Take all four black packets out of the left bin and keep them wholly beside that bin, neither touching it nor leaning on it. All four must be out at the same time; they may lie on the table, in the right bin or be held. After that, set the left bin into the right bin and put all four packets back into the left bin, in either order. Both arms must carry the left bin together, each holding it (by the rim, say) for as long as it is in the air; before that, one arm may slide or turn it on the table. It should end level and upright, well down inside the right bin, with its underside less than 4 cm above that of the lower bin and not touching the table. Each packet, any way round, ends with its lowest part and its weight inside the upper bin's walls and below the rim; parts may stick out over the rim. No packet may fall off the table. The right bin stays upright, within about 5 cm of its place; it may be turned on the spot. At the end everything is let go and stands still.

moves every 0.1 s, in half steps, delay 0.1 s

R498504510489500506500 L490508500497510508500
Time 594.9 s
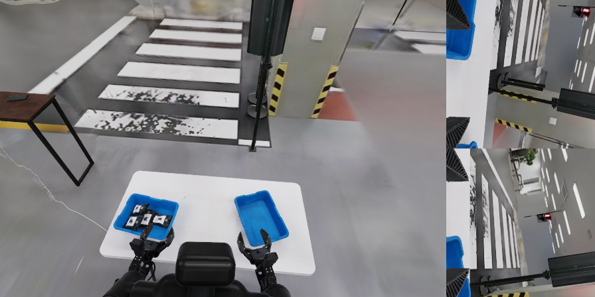C546 R534761372477500597596517523108e544746226 L431768378524514596596483478109e423744233

R496510522479500515500 L480514501495518515500
R495502530477502514493e545514520 L467516502494524521492e387484519
R495506532476504512493e558518530 L465520500492526523492e370474524
R487506530474500508489 L464524500491528527489
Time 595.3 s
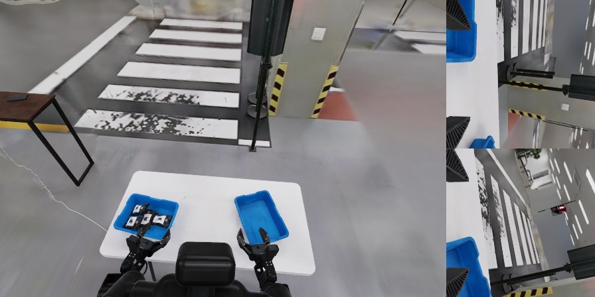C546 R534765376478514597594530517106e547749229 L428770378536521591593492465106e409743236

R490508533474502508492 L466526498490528525493
R496506538475504504491e529534566 L463522502492528525492
R496508538475506504494e534534575 L463520504492528525495
R496508538478504500492 L461522503492526525492
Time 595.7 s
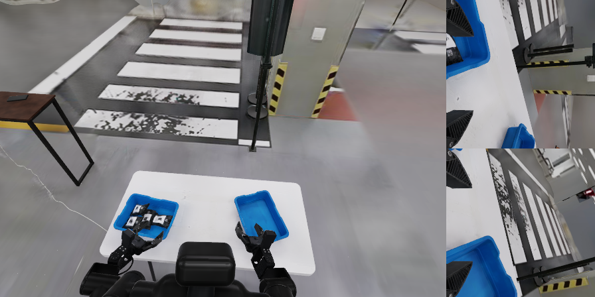C546 R532769382479534592592538507095e552755241 L421776378550534580584505446095e391738243

R496510538478504498494 L461522501494526525494
R496512538477504494491 L463522502494528523492
R495512540477504492494e509522601 L463520504492528523494
R495512542479502490491e519514601 L461520503492526525492
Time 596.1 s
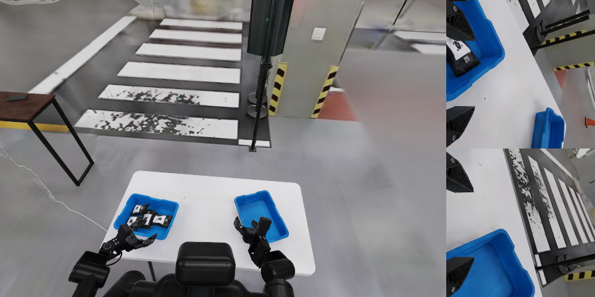C546 R530773388483551584593536497086e551761259 L414780377558548566569515429087e379733251

R497522538478500486494 L463520504494526525494
R494522537478498486491 L463522502492528523492
R491520539478496486494e497496601 L463522502492528523495
R493522539479494482491e509486599 L463522502492528525492
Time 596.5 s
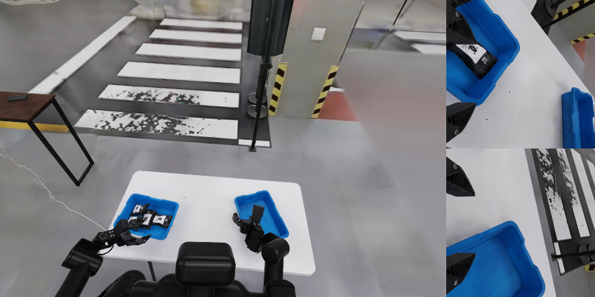C546 R529779395488567574596526492077e550763279 L407785377560562550550520416079e370726262

R496528538479490478494 L465522502492528525494
R490528537477486478491 L465522502492528523492
R490526537477486478494 L465522500492526523495
R489526539477484478492e531458593 L463522502492526525492
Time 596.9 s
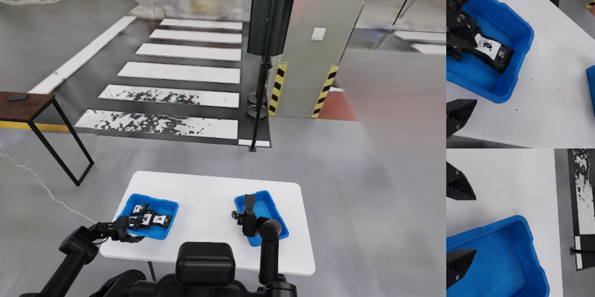C546 R528785401495579560600509496069e550759299 L400789377557575534527522406071e363719273

R494532535476480476494e545450591 L465522502492528525494
R500534535476478474492 L463522502492528525492
R497528530480480476494 L465522500492526521494
R499516520489488484500 L478514500494516513500
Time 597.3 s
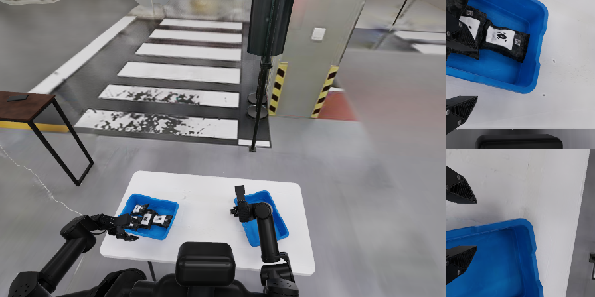C546 R526792408502589546599493510060e556749316 L393794378549585519504519402063e359712285

R498514514490486488495 L480512499494514513494
R500516512490486488500e527454543 L480512499496516513495
R504510515492488488500e523454541 L477510502496514513500
R502510513492488488500 L484508501496512510500
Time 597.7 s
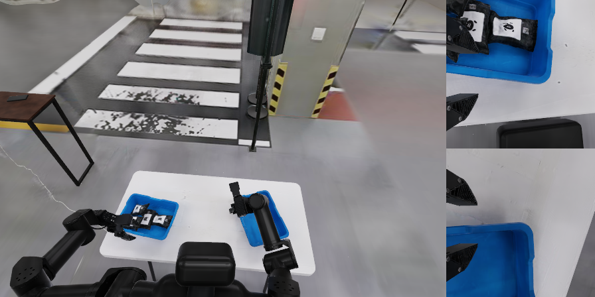C546 R526796410505592539597486520055e559741325 L389796377542590510491515402057e358706292

R503504509497494493500 L487506502499510508500
L487506504499510508500
Re523486506 L487508502496510510500
Re529480507 L489506504499508508500
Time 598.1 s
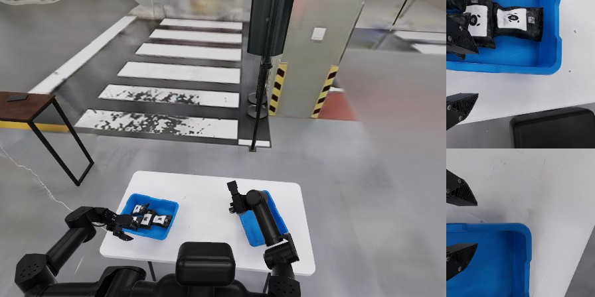C546 R525797411506593537596484524055e560737329 L386798377536593504482511402057e359708295

R510500502 L495502503499504504500
hold
R496502497
hold
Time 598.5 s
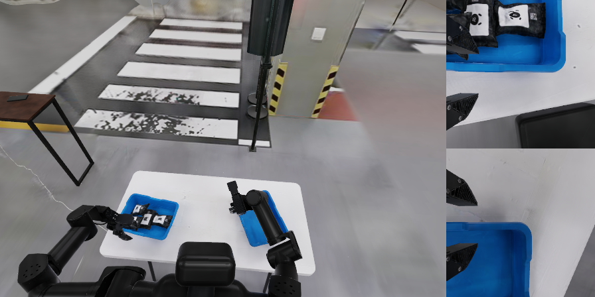C546 R526797412507592538595482524055e562735329 L385799377534594503479510403057e360710296

hold
hold
hold
hold
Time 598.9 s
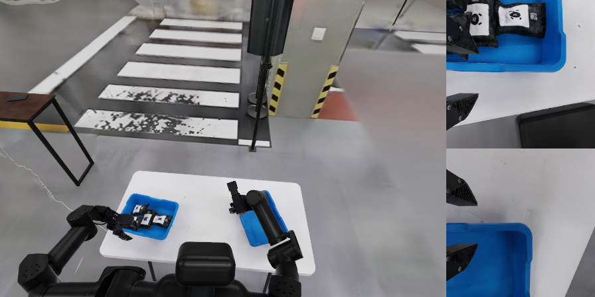C546 R526797411507592537595483524055e563735329 L385799377534594503479510403057e360710296

hold
L511516506
L524532512500498500500
L534544512
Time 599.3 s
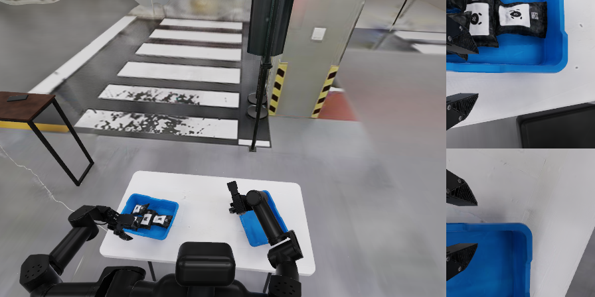C546 R526797411507592537595483524055e564735330 L386801378533594503479510403057e361713297

Re521480508 L532546512500498498500
Re527474509 L525544506
R508500501 L518538503
L508520503502500500460
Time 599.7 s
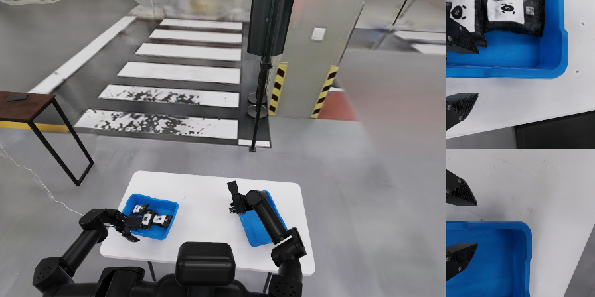C546 R526796412508592538595482524055e566732330 L392811380534594503481510402057e365721298

R496502497 L504504503502500500460
L500498502500500500460
L498498500500500500471
L500498500500500500483
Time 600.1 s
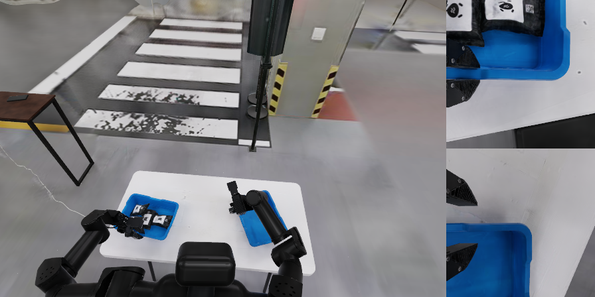C546 R526797412507592538595483524055e566732330 L393812380534594503481510402017e365723298

L500500500500500500484
L498500500500500500484
L498500500500500500484
L500498500
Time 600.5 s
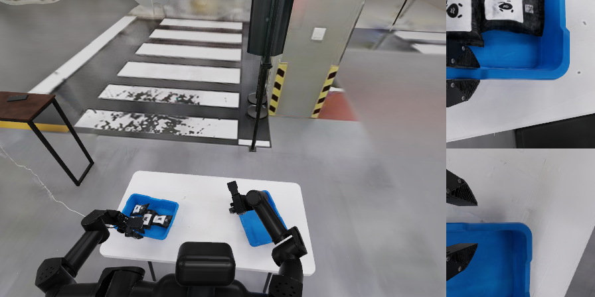C546 R526797412507592538595483524055e567732331 L393812380534594503480511402017e365723298

hold
Re515482507 L504498499
Re519478507 L509498497
R508514512 L517500495
R503532517498498502500 L527500495
R506544521 L541500489500498500490
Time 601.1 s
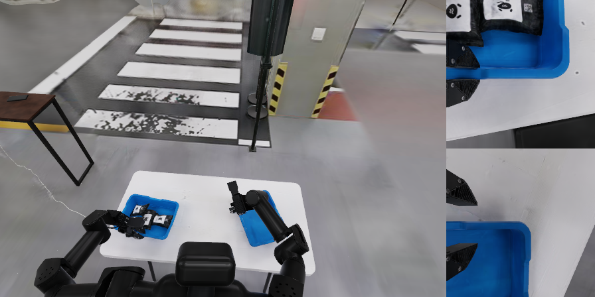C546 R526799413507592537595483525055e568729332 L394812379533594504481510402016e365723297

R508546526500498500500 L549500486
R505544519 L560500482
R506536515 L566500481500500498490
R502520511500500500460 L573500478
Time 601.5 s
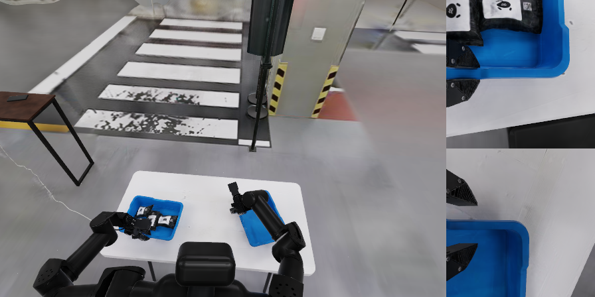C546 R528808417506593537595483526055e566728334 L404812377533594504483510402016e365723296

R501506504500500500460 L575500478500500498490
R501498504502500500460 L575500478
R501498504502500500473 L577500477500500498490
R502498498502498500486 L575500476498498498490
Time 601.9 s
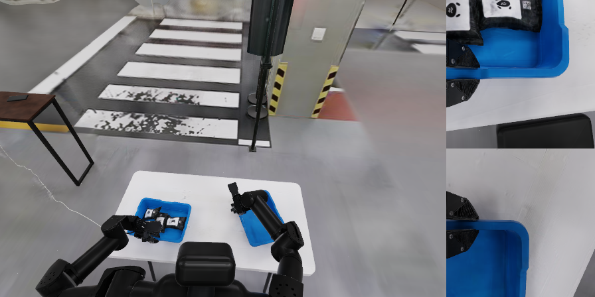C546 R527809418506593537595483527015e565728334 L417812374533594505485511402016e367727294

R501498494502494500486 L575500476
R498498486500486500486e529486497 L577500479
R496500477500478500490e536484494 L577498479500500498490
R496498467500470500490 L577498477
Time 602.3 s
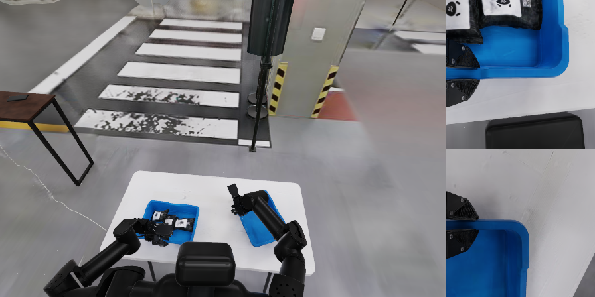C546 R527809415504593537593483533015e569727333 L430812370532594506487510401016e370732294

R495498459500464500490 L577498477500500498490
R498498455500462500490 L577498477
R500500453500460500490 L577498477498500498490
R502500452500460500490 L577500477
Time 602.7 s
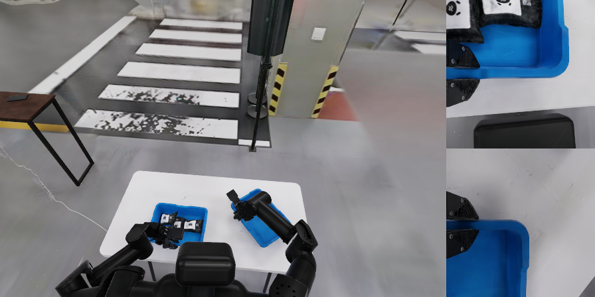C546 R527809407494593537581483556015e579724330 L444812367532594507489511401016e376739295

R505500450500460500490 L577500477498500498490
R509502451500460500490 L573498476500498498490
R513502449500460500490 L569498475
R514502454498464500490 L559500478
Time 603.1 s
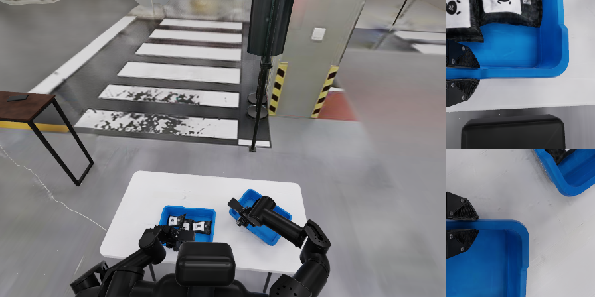C546 R529808398484592535562482577015e589718325 L457812363532594508491511401016e383745297

R515504458498468502490 L549500484
R512504466498476502490 L537498488
R513504470498482500490 L528500489498500498490
R503502480498490502528 L517500493498500498526
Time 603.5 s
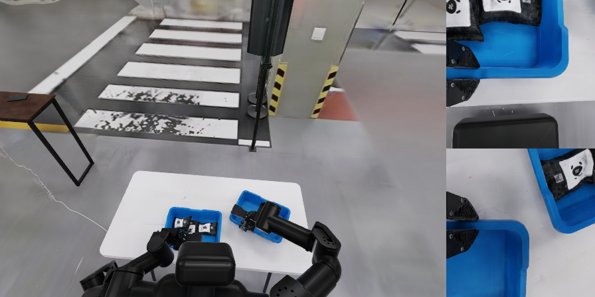C546 R532808392477592530545482588015e596713322 L465812361532594508491511401016e387749299

R502504488498498502528 L511500494498502498526
R501504492498500502523 L505500497500500500522
R502504490498500502509 L502498500500500500509
R502504490 L504498501
